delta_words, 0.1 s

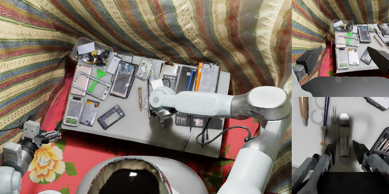R 50 1357 241, 0 100 1, 97 -1 25, 36. L -355 1122 195, 23 59 78, 96 -1 -28, 92. Camera 1369, -1 97 23, 100 1 0

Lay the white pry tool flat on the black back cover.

R right 0 tipaway 0 open 1
